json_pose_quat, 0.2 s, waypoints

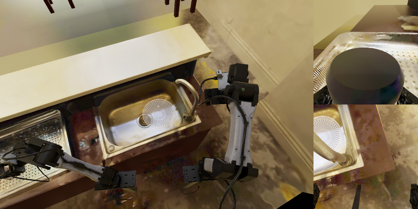R 273 -278 308, 48 -1 -88, 0 -100 1, 94. L 75 778 77, -45 89 -10, 89 45 -3, 58. Camera -113 10 963, 49 -2 -87, -8 -100 -2
{"right": {"position": [0.273, -0.278, 0.308], "rotation": [0.007, 0.969, 0.002, 0.245], "gripper": 0.094}, "left": {"position": [0.075, 0.778, 0.077], "rotation": [0.575, -0.400, -0.627, -0.341], "gripper": 0.058}}

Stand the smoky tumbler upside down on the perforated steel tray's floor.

{"left": {"position": [0.072, 0.778, 0.076], "rotation": [0.586, -0.371, -0.627, -0.354], "gripper": 0.017}}
